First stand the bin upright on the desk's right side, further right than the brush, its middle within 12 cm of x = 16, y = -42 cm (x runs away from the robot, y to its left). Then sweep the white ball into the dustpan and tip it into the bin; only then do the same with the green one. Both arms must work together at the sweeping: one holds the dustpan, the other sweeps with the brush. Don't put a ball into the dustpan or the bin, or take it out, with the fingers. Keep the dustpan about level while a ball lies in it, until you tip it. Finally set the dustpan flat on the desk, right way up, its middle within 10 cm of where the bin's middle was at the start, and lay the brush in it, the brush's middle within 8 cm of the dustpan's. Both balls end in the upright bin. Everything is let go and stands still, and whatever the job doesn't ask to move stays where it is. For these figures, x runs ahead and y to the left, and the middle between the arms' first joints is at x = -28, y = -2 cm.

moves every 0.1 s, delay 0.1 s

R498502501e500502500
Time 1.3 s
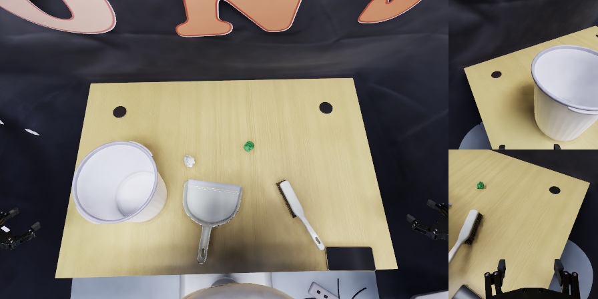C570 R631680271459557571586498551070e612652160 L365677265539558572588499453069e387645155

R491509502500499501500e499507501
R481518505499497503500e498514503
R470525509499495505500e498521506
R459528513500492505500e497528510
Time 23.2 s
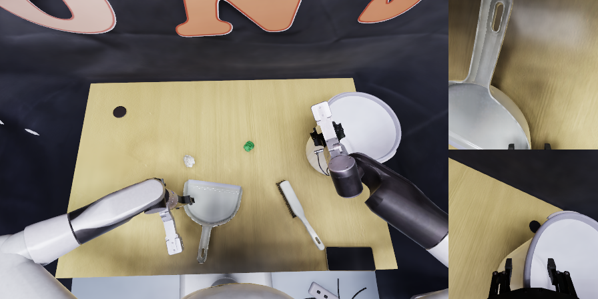C570 R577686336515562577588457517051e623626231 L460736282516599504405517474043e385648241

L501505500
L501505499
L501506499
L501506500e502495504
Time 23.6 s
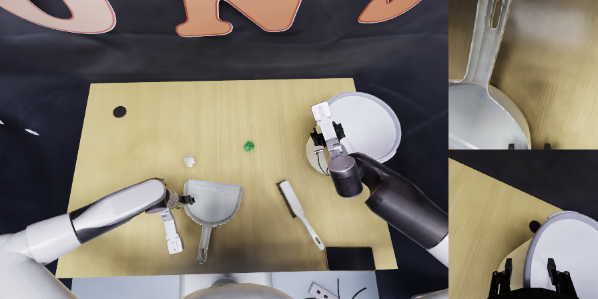C570 R577686336515562577588457517051e623626231 L460738283516599505405517474043e385648241

L501506499e502494505
L500504501
L500503500
hold
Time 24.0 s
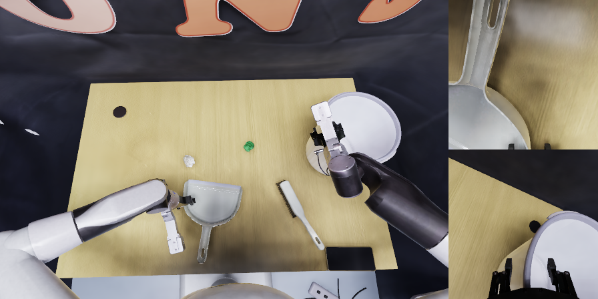C570 R577686336515562577588457517051e623626231 L461740282516599504405517474043e386647242

hold
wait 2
L500500500500500500460
L500500500500500500460
L500500500500500500471
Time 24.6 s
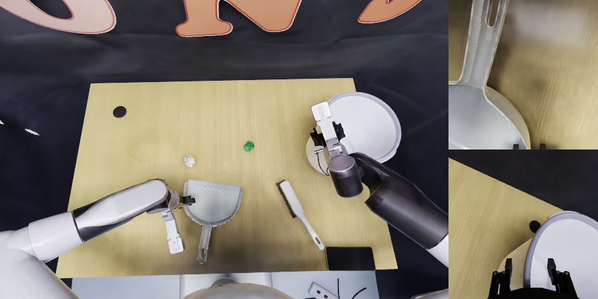C570 R577686336515562577588457517051e623626231 L461740283516599505405517474020e386647242

L500500500500500500490
hold
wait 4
R498493492 L500495500500497500499
R497486485 L501490501500493500499
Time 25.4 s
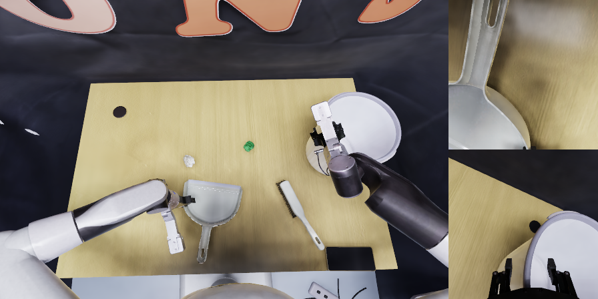C570 R577686335515562577588457518051e623626230 L461740282516599505405517473002e386647242

R495482487 L502491501501493500499
R494481491501499502500 L502494502501495499499
R494483491499499502500 L501497501500495499499
R495483492 L501498501500494500499e500494502
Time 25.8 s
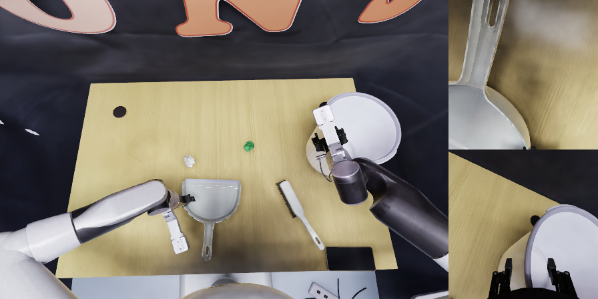C570 R576682329515565575589458519051e624627227 L461738283516599506408517464002e385647242

R494482493500500501500 L501498500500495500499e501493503
R494484491 L501497501501496500499
R495485495 L501498501500497500499
R495487494499499501500 L501499500500496500499
